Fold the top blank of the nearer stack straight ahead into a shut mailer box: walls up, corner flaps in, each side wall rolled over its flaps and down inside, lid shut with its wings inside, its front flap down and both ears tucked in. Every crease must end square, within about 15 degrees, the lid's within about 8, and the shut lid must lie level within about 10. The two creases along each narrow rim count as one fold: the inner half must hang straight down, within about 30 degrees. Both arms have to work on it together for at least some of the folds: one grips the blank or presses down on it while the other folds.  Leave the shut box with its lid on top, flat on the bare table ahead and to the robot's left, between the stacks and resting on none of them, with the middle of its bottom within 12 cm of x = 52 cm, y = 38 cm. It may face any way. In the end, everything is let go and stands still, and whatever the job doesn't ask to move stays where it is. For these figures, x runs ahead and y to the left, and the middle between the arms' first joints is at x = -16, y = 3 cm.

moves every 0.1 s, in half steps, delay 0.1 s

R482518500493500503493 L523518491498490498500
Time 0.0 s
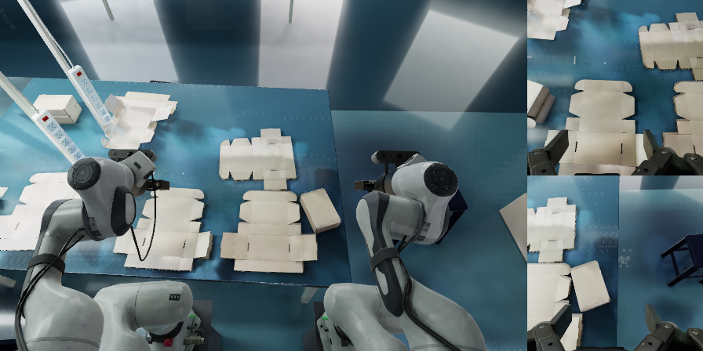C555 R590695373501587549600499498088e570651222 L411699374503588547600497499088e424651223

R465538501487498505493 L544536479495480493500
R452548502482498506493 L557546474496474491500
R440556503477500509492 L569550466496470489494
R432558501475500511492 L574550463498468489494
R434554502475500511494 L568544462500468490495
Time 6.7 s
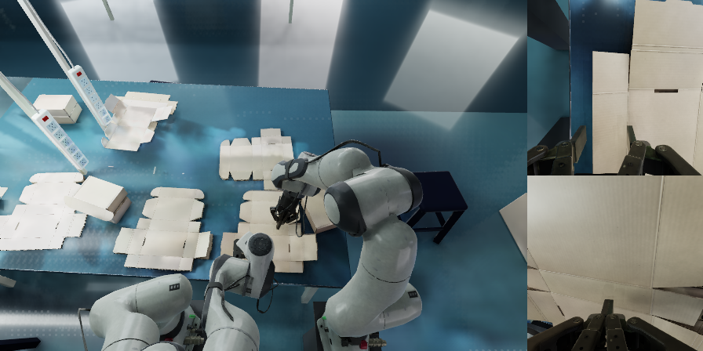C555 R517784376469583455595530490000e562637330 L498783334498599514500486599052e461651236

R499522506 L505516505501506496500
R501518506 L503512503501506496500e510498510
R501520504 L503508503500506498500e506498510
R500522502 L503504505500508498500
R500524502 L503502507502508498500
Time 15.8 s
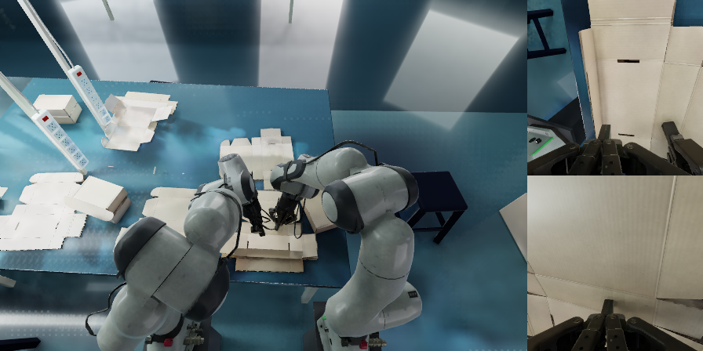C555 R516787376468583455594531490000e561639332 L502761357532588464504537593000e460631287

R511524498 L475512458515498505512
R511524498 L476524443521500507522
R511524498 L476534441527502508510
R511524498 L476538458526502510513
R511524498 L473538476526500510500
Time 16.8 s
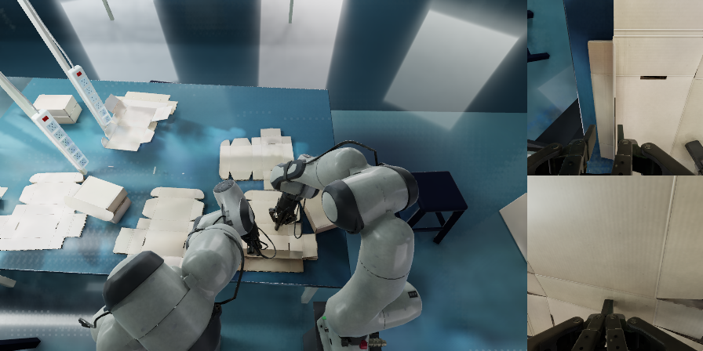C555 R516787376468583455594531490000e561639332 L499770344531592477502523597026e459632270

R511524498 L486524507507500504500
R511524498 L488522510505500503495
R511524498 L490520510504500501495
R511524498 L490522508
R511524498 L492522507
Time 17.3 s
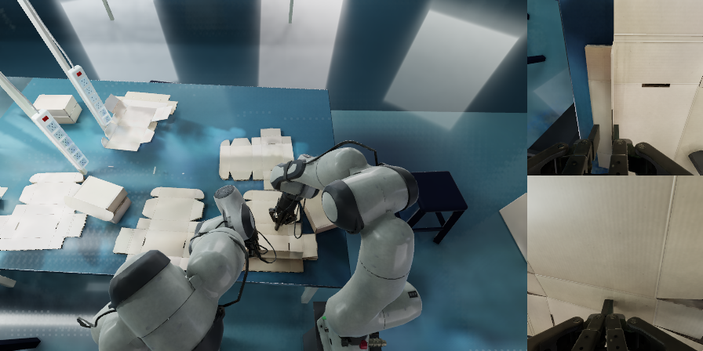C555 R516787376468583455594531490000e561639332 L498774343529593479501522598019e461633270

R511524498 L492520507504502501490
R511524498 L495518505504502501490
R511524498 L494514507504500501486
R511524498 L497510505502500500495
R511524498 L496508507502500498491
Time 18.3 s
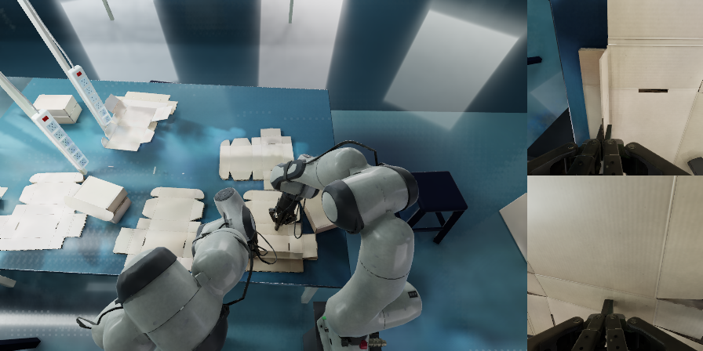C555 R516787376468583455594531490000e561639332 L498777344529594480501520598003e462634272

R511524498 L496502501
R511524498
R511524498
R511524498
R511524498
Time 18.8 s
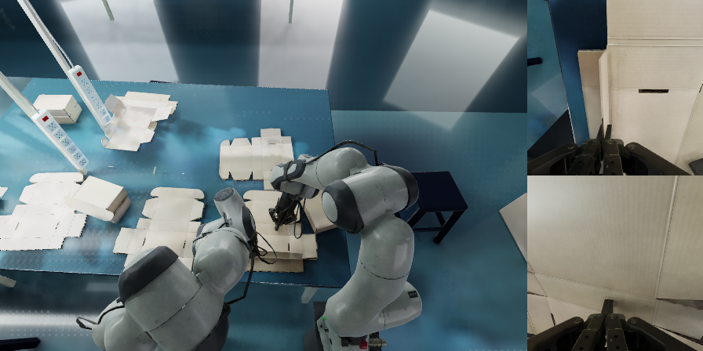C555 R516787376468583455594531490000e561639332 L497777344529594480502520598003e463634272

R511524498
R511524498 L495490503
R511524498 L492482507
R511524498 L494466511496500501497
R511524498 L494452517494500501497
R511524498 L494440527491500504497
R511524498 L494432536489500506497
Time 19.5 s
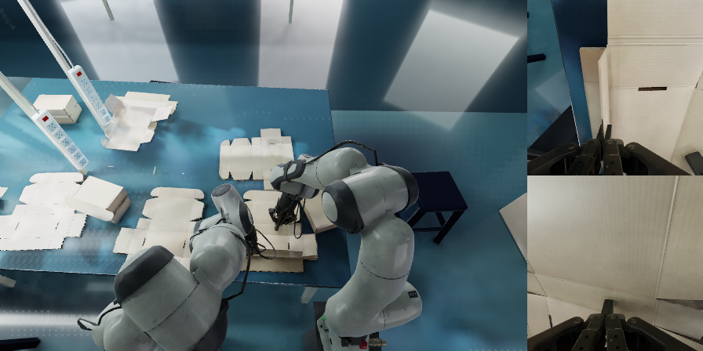C555 R516787376468583455594531490000e561639332 L497773345532592477503523597003e462633273

R511524498 L496430544488500510497
R511524498 L497432553484500509497
R511524498 L497440559482498508497
R513524499 L496446563478498507497
R513524499 L497456561476498507497
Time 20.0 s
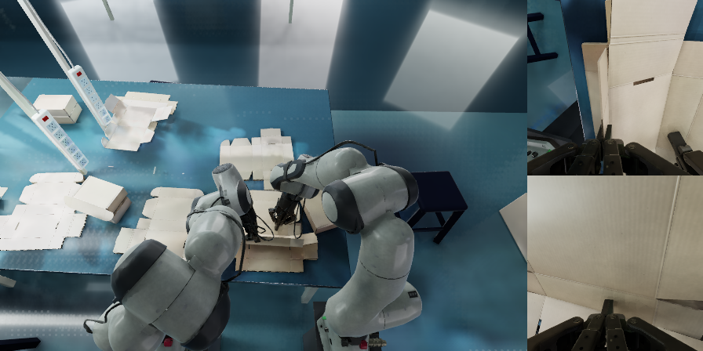C555 R516787376468583455594531490000e561639332 L497762353531590469503531595003e462633278

R513524499 L500464557476498505497
R513524499 L499468551481496504497
R513524499 L499470549487496503497
R513524499 L498474545491498504497
R513524499 L498478538493498505497
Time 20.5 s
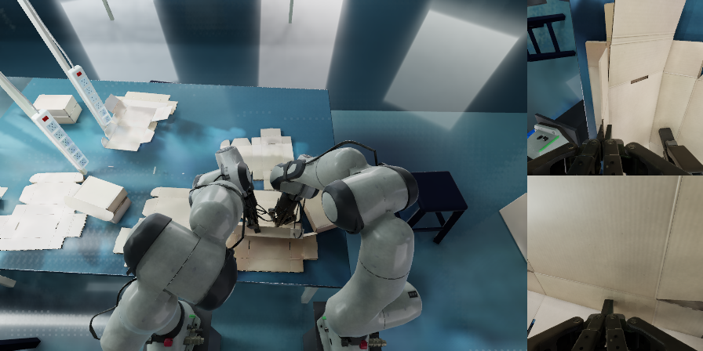C555 R515787376468583455594531490000e561639332 L498758361530585457503544590003e463633292

R513524499 L498480536494500507497
R513524499 L497480532498500508497
R513524499 L497482532498500508497
R513524499 L497482532498500508497
R513524499 L497482534496500507497
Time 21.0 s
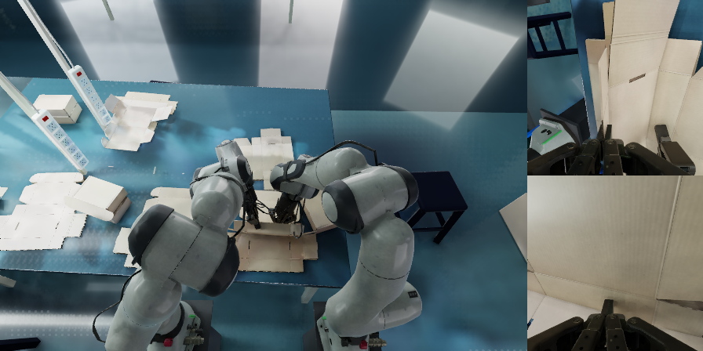C555 R515787376468583455594531490000e561639332 L498757364531583454503548588003e464634297

R513524499 L497484530498500510497
R513524499 L496484528500500510497
R513524499 L495486523502500511497
R513524499 L496486520502500511497
R513524499 L496488520502500511497
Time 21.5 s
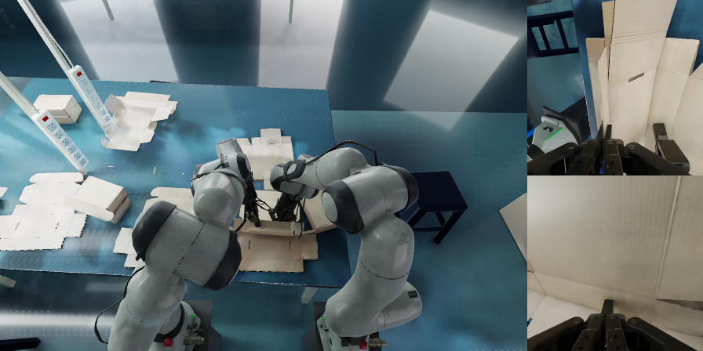C555 R515787376467583455594531490000e561639332 L498757365532582452503550587003e464635300

R513524499 L496488520502500509497
R513524499 L496488518502500509497
R513524499 L495490511501500506497
R513524499 L495492505
R513524499 L496494501
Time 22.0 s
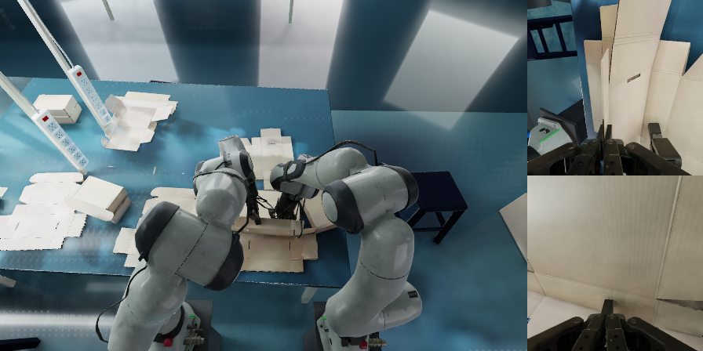C555 R515787376467583455594531490000e561639332 L498756368528584453501549587003e465636300

R513526499 L496494499
R515526499 L496494499
R515526499 L496496499
R515526499 L498496498
R517526498 L498496498
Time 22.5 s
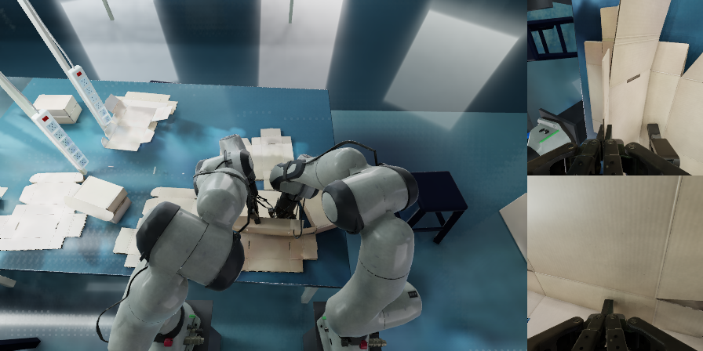C555 R515786376467583455594532490000e562639332 L497756368528584453500549587003e466636300

R517526498 L500496498
R519526498 L500496498
R519526498 L501498496
R519526498 L501498496
R519506498 L501498496
R519486498 L501498496
R536464504503508495514 L503498497
R555440510503516495510 L503500497
R571420514503524495508 L508502500
R565422504501522494500 L512506501
R568416497501522494505 L512506501
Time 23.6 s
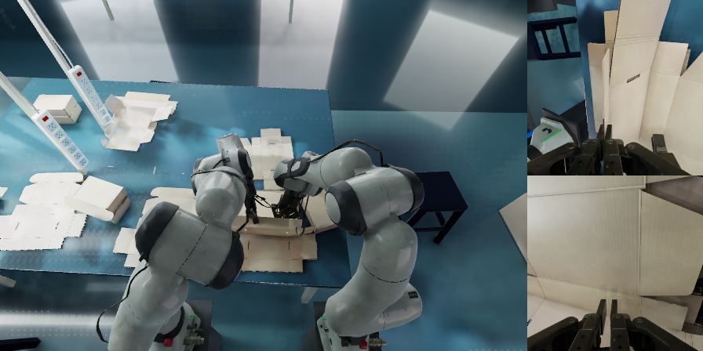C555 R519782379465584459594531485009e563637329 L496755368528583452500550586003e466636300

R572418491499522494505 L512506501
R558436486499518496505 L510506500
R566434488499518496505 L508504502
R572430489499520494505 L505502503
R558442486499516494505 L503502503
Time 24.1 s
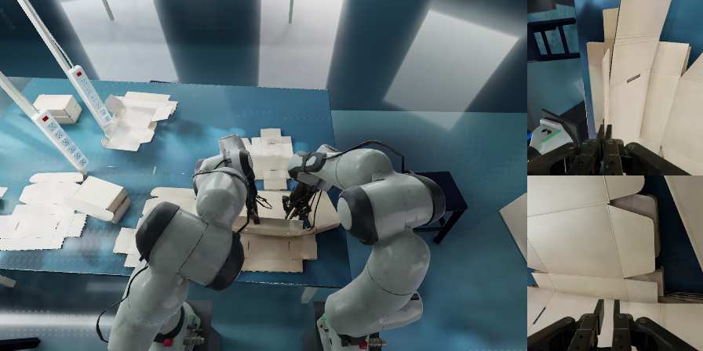C555 R529772382461585463592531475017e568631321 L497755368527583452501550587003e466636300

R565442482499520494505
R573444477498522491505
R582442473496528491510
R590440473496530491505
R582438471498530489509 L500504490504500499497
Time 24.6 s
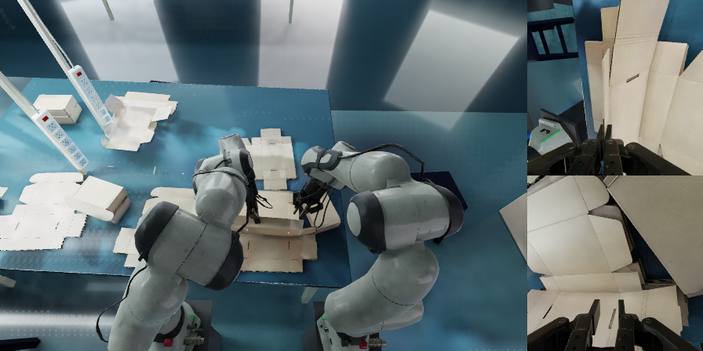C555 R539765383458585469588530463028e572628314 L497755368527584453501549587003e465636299

R574438469498530489505 L500504482511500498497
R565440467497530487509 L500506473515500497497
R561442466497530487506 L499504467517500498497
R546436467495528487509 L496504460519500498497
R536430469491528486500 L494504460521500498497
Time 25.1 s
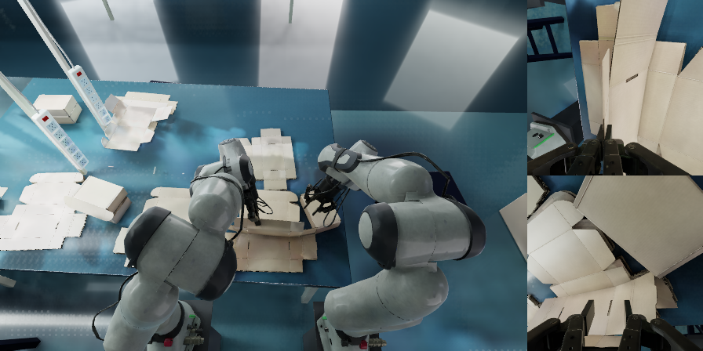C555 R549757383455586477580527446040e575625304 L498756366528587460501541591003e462633294

R525426469489528485506 L495506458523500499497
R521424472489528483500 L495508458525500497497
R521422472489528483506 L496512462527500498497
R521420472488528481500 L493514466529502498497
R520418474488530481507 L490514473533502501497
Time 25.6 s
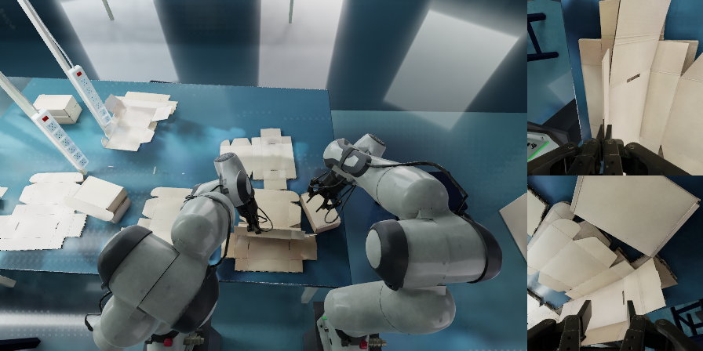C555 R550745382455587479570520431048e576623293 L498758358530591471502530595003e456630281

R522418476488530481500 L486512481536502504497
R521424480490528481506 L485512484538502506497
R523430480490528481500 L482512488538500506497
R522438482488528481506 L482512488538500506497
R524442483488530481500 L480512489536500506497
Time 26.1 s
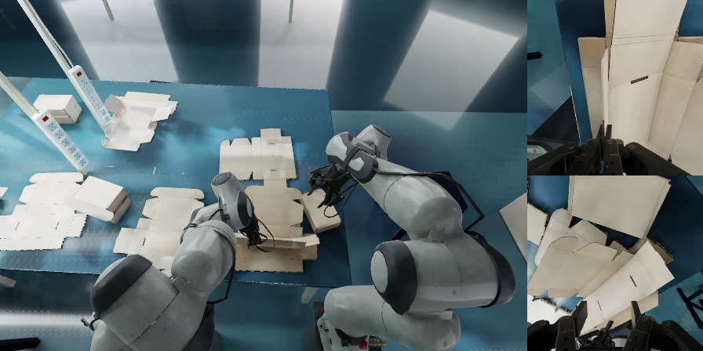C555 R550733381457588482558511419056e576622284 L499763350532593483502517598003e456632267

R514450483488528481500 L480514489532502505497
R501456484488528481500 L481518492528502504497
R493462484488528481500 L483522492524502503497
R487464483486528481500 L486524491522502503497
R479470485486528481500 L487526493520502502497
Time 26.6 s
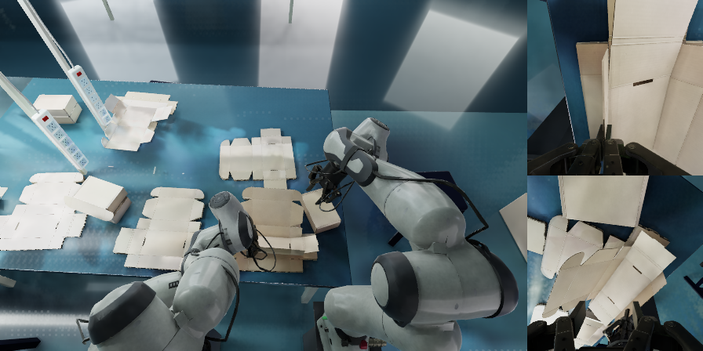C555 R546726381459589482543502410060e575622280 L498769345531595494502505600003e456635257

R472472486487528483500 L488526497520502504497
R466474488487528483500 L490526500518502504497
R461476489489528483500 L492528500516502501497
R450484493487532485500 L493532503516502501497
R447492499487536487500 L493534505514502501497
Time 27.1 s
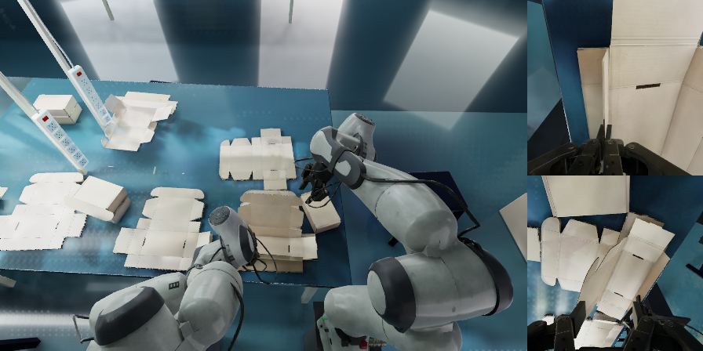C555 R538724381463591481528491404060e573622279 L497775341530595501502498600003e456636254

R450496503490534490500 L494530509510502500497
R459506509492530492500 L495522513508502500497
R468512514493526492500 L499512516506502499497
R476516515493522494500 L502506517
R480514516495520495500 L504502517
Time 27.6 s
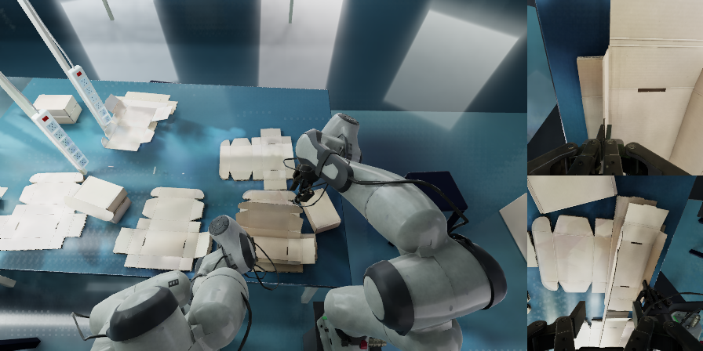C555 R529725380465592481512484402060e571622280 L495781340529596504502495600003e460638255

R482510515495518495500 L506500518
R485508513497516495500 L508498518
R485506513497514495500 L510498519
R485504513497514497500 L511498517
R487502512497514497500 L511498517505500497497
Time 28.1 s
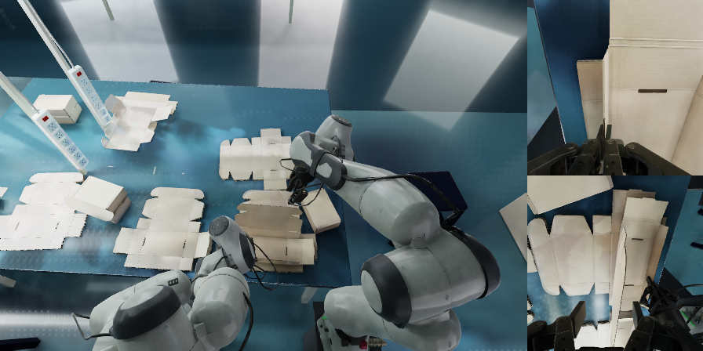C555 R525728381465592481505481402060e570622283 L495782340529596504502495600003e460638255

R492500510498512498500 L513496517505500497497
R496498509501508496500 L512496519505502497497
R498496508501508496500 L512494519505502497497
R501494506501506496500 L512494519505502497497
R501494506500506498500 L511494517
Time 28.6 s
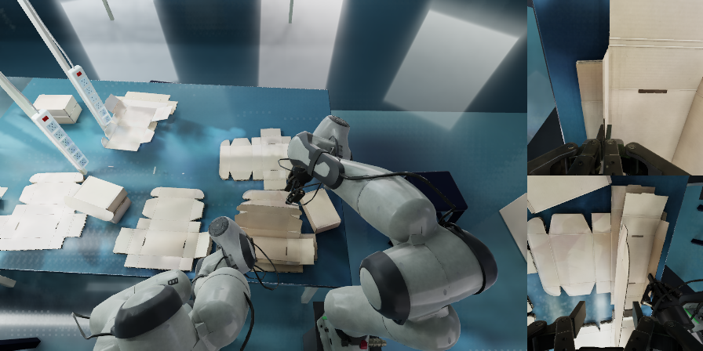C555 R524729382465592480502480402060e570622285 L495782340529596504502495600003e461638255

R503494507500506498500 L510496512
R503496505 L504498509
R503496503 L501498504
hold
hold
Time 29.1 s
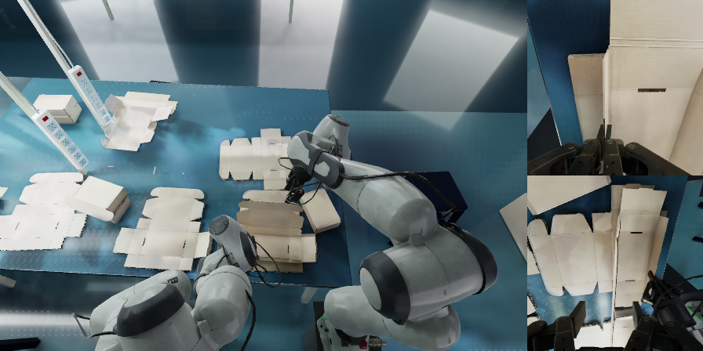C555 R524728383465592481500480402060e570622285 L497782342530595505502494600003e462639256

hold
hold
hold
hold
hold
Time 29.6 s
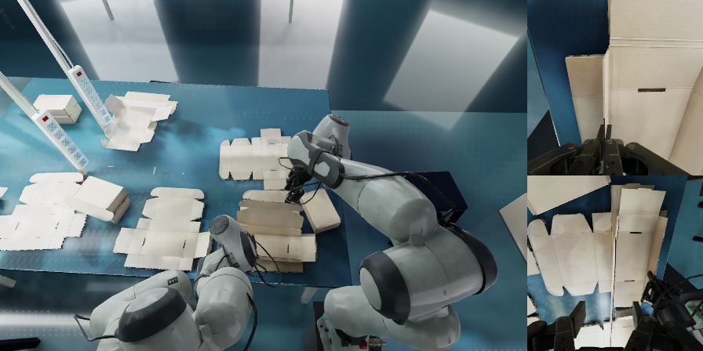C555 R524728383465592481499480402060e570622285 L496782342530595506503493600003e462640255

L499502496
L499502496
L499502496
hold
hold
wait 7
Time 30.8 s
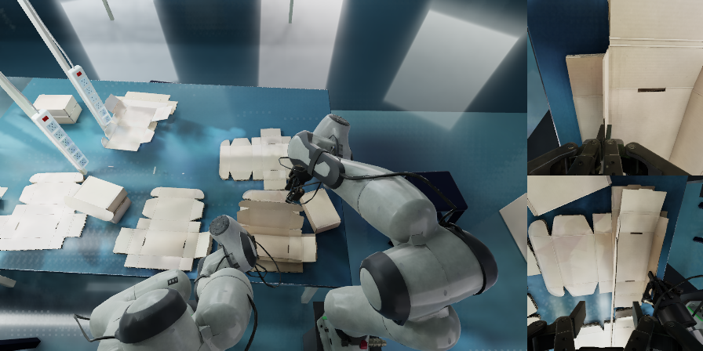C555 R524728383465592482499480402060e570622284 L496782342530595506503493600003e463640254

hold
hold
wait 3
R483510494500504500495
R465516490498508500495
R459528489498512498491
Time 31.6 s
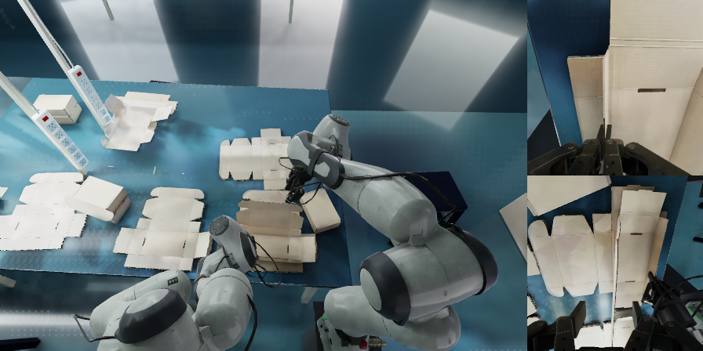C555 R524728382465592482499480402057e570622284 L496782342530595506502493600003e462640254

R457534491500514500495
R467548491500510502487
R476556489499508504491
R482566490499506506482
R481572492499506506491
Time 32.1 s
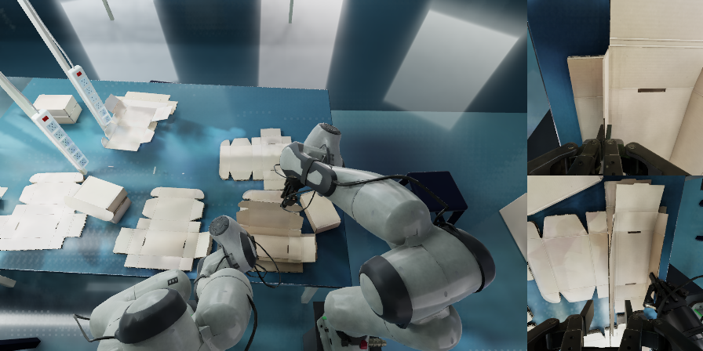C555 R520734379468593483495480402040e570622284 L496782342530595506502493600003e462640254

R479576493501504506483
R479576495500502508491
R478568497500500508484
R480558498498500508492
R479540502498500508485
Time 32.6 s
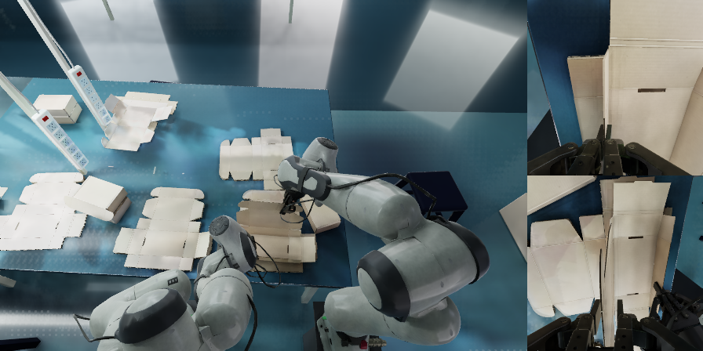C555 R521746376468593483493480402019e569622287 L496782342530595506502493600003e462640254

R478524505500502508492
R477514509500502508493
R478508507500502508500
R478508507500500508500
R478508507500500508500
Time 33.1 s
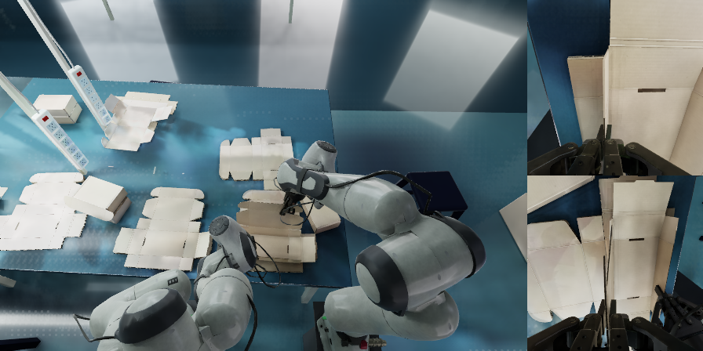C555 R520749376467593483493480402007e569623290 L496782342530595506502493600003e462640254

R484510507
R490508506
R497506505
R499500506
R501496506500500500493
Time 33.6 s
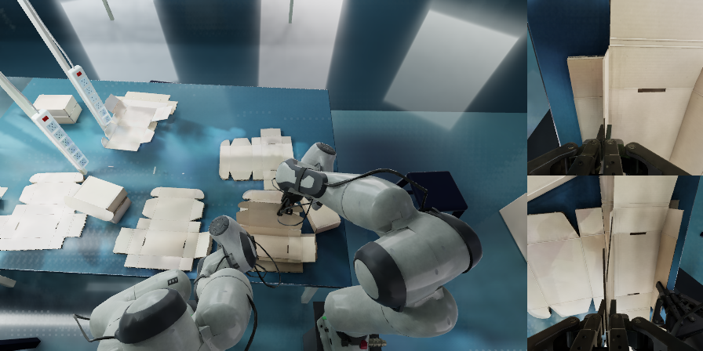C555 R518751376465592483494479402007e568623291 L496782342530595506502493600003e462640254

R501496504500500500493
R502496502500500500493
hold
hold
hold
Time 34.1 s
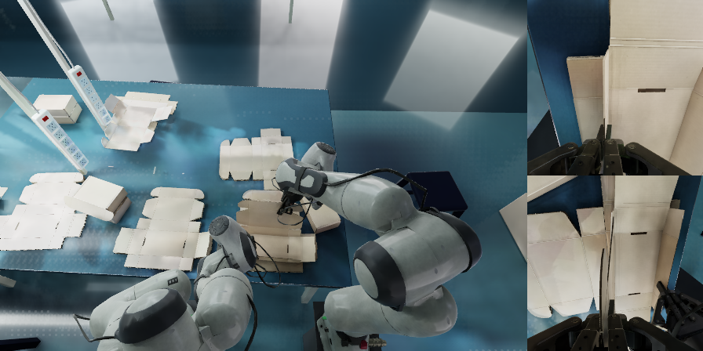C555 R518751377465592483493480402003e568623291 L496782342530595506502493600003e462640254

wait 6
R499496487508500500497
R499494477517500498497
R497492467523500499497
R499492459525502497497
R500490455525502497497
R500492461519502498497
R502494462517502498497
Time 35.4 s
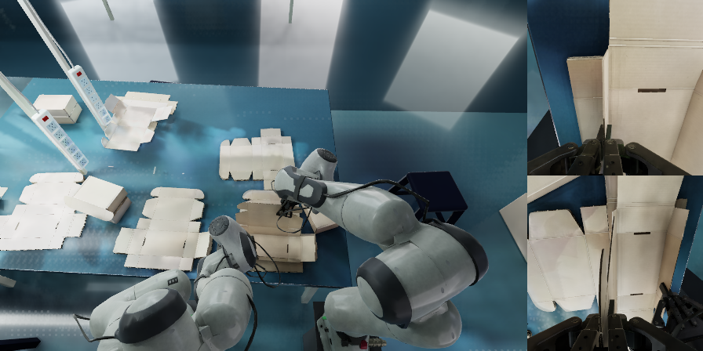C555 R517750375465593491494488401003e568622285 L496782342530595506502493600003e462640254

R502498464517502498497
R502500464517502498497
R500500461517502498497
R501500466515502499497
R501500469511502498497
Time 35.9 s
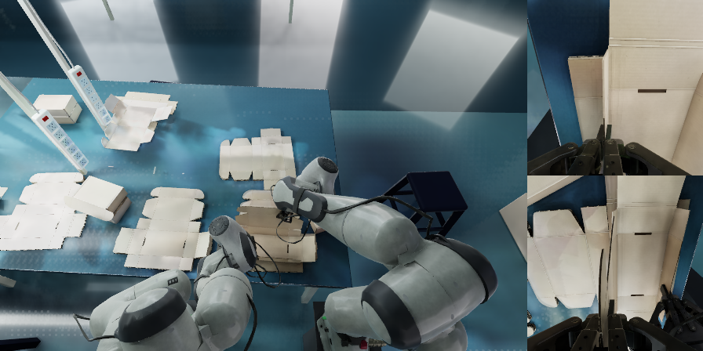C555 R517749372466594498494496400003e569623277 L496782342530595506502493600003e462640254

R502500474506502499497
R501500478
R502502480
R502502480
R502502480
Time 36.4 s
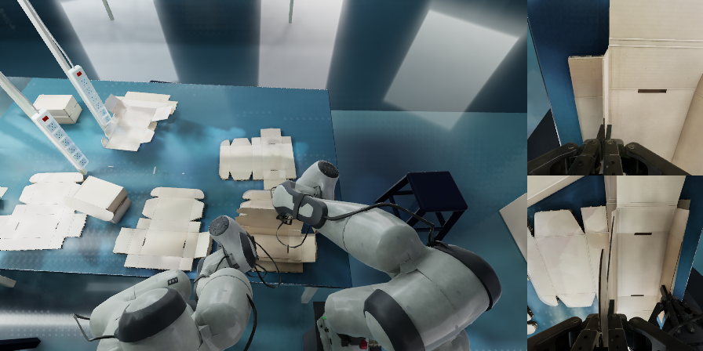C555 R517749371466594501493499400003e569623273 L496782342530595506502493600003e462640254

R501500484
R502498490
R501498496
hold
hold
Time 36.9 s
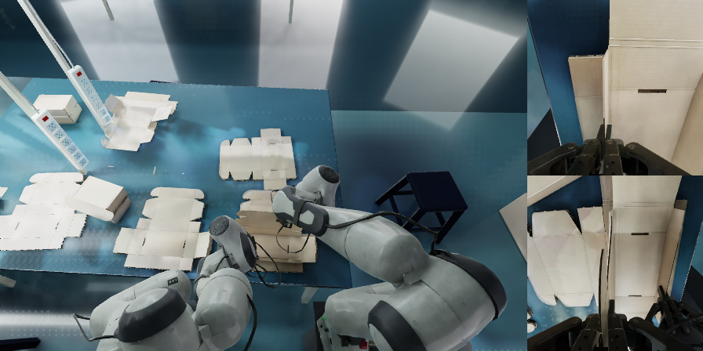C555 R517749368466594503493501400003e570623270 L496782342530595506502493600003e462640254

hold
hold
hold
hold
hold
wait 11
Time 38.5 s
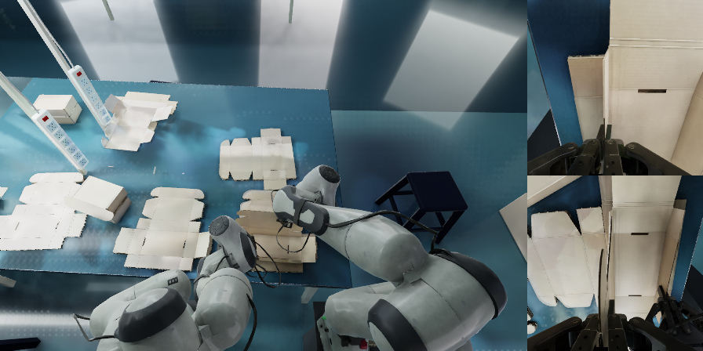C555 R517749368466594503492500400003e570623271 L496782342530595506503493600003e462640254

hold
hold
hold
hold
L502498502500500500514
L502498502500500500511
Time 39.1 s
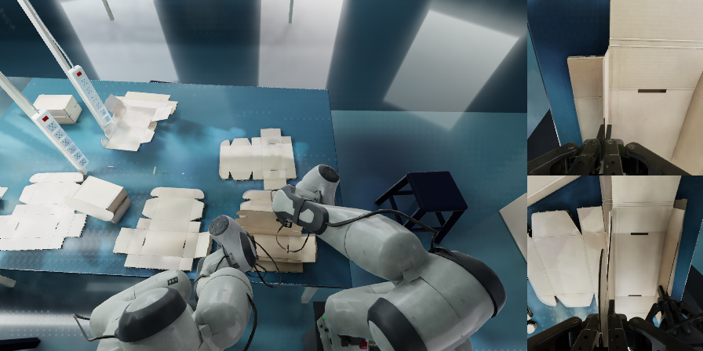C555 R517749369466594503493500400003e570623271 L496782342530595506502493600003e462639255

L501498504500500500525
R503498503 L499500504500500500513
R503498505 L493488503493504503513
R503498505 L487476501487508503500
R503498505 L482454498479508502500
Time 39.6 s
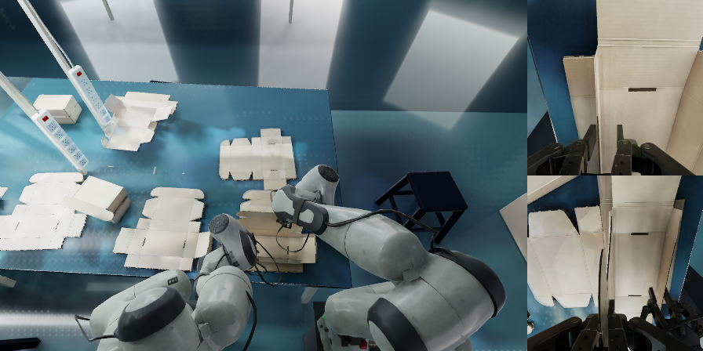C555 R517749368466594502493499400003e570623271 L496781344529595505504493600028e462639255

R503498505 L479440493473506500500
R502492509504498499497 L469434499482510498496
R502486511504496499497 L464432506490514498500
R500486510 L473456500496512499500
R497476514502494500497 L466460507502516500500
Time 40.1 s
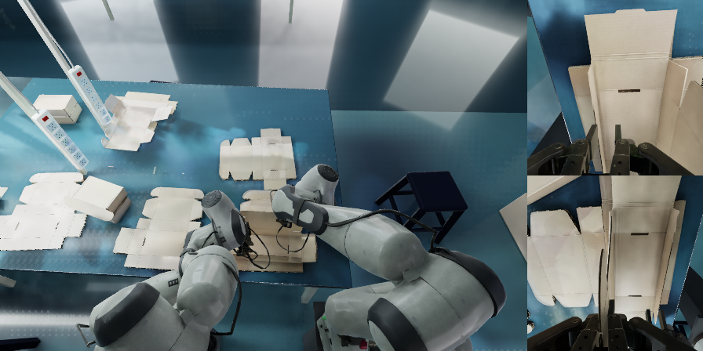C555 R517749368466594502494500400003e570623271 L490769348530595494510503599024e458636257

R496470518500494500497 L453462516503520503500
R497470516 L456466515505518503500
R496472518500496502497 L457470511506520501494
R499478516 L460476506508522502494
R499482516500496502497 L456478503510526502494
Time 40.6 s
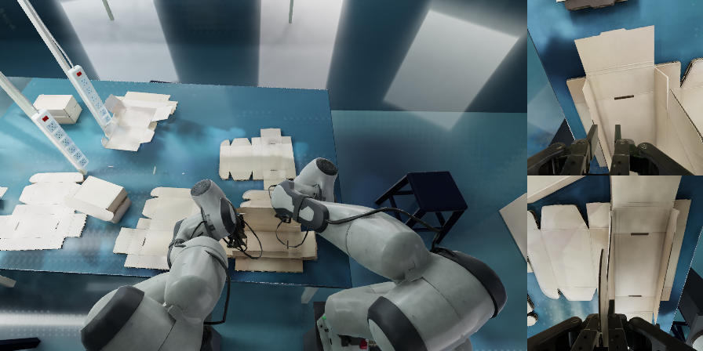C555 R516745371466594502497501400003e570623271 L483762353531595493519500598021e455634258

R499484516 L452480502512528503500
R497486524 L449484501512528503500
R494490529 L447490499512528503500
R492494535 L446492496509528504500
R490496537 L446494496509528504500
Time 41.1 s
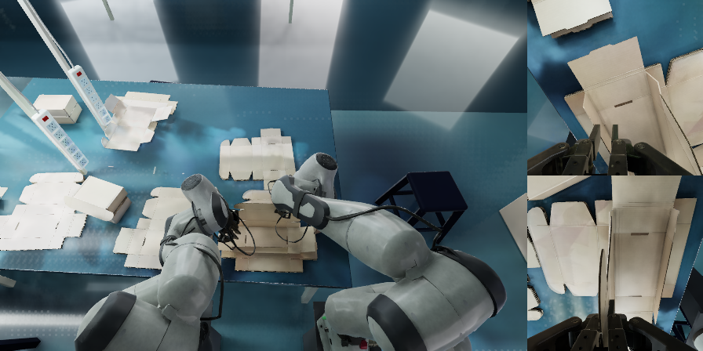C555 R515742375466594503498503400003e570623272 L477759356531595495535493593018e455634257

R489498543 L449496501510530502495
R487500548 L452500504513530499495
R486500554 L454504506513530499494
R486500556 L456506507513530497500
R483500558 L457510509511530496500
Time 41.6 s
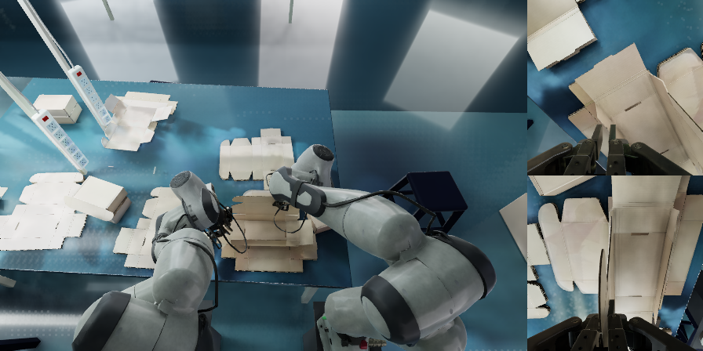C555 R513741382466594503498503400003e569623280 L469757360532595498551485585012e455634258

R481500557 L458512513511530496500
R481502557 L461514518511530496500
R482502555 L465518519510530494500
R480504555 L471520520510530494494
R478504554 L475520521508530493494e475472566
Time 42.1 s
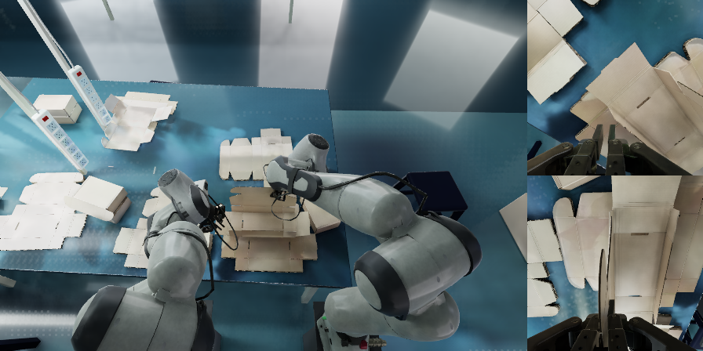C555 R511740391466594503498502400003e568623289 L461757364534594501565476572011e454632262

R478504554 L480520524508532492493
R476504554 L484518527508532492500
R476506554 L490516528508532492500
R473506556 L496516526508532490500
R471508557 L501516525508532490500
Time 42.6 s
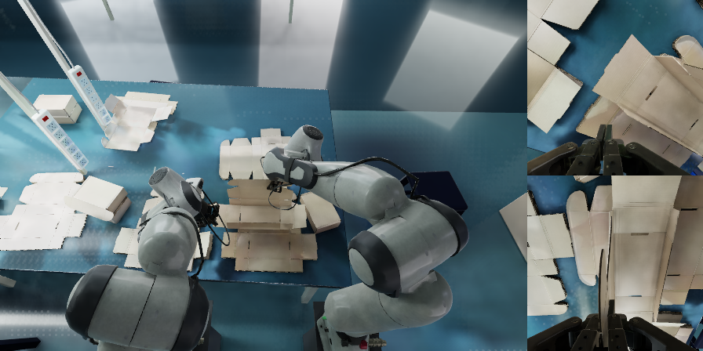C555 R508740399466594502498502400003e567624298 L456759368536593502575469558003e451629270

R471508557 L501516523510532490500
R471508555 L504518519515526489490
R472510553 L507518516519522488497
R473510549 L509520514522518484497
R473508549 L516520512524516483500
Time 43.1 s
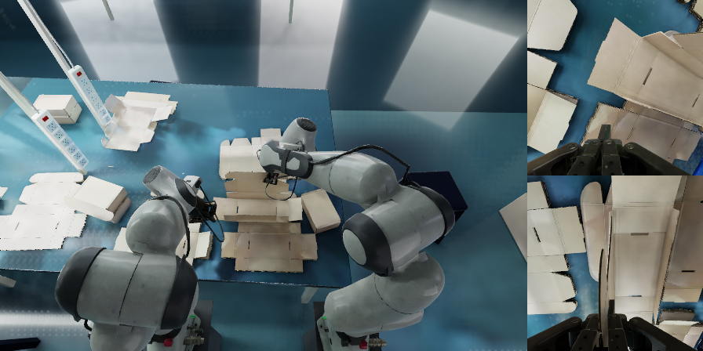C555 R504742409467594502498502400003e566626308 L453760373542591504583460539000e445626278

R476508542 L515526505527514481500
R478508534 L516530501526514483500
R479508528 L517532498526514483500
R482508525 L515532497526514483500
R486508519 L517532498526512483500
